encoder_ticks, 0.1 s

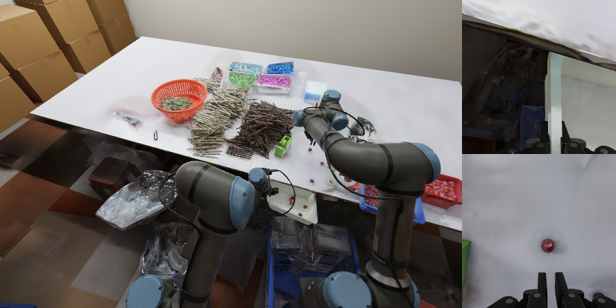R joints -89 -129 -72 -70 91 22, 731 -420 89, 0 -1 -100, -37 -93 1, 12. L joints -118 -132 -109 -10 81 -24, 497 -160 -70, 24 -30 -92, -13 -95 28, 11. Camera -97 31 987, 64 1 -76, -1 -100 -2
1039,581,1224,1255,3085,2303,12,703,549,809,1930,2973,1772,11

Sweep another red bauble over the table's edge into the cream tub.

1035,557,1244,1259,3085,2299,12,703,549,809,1930,2973,1772,0
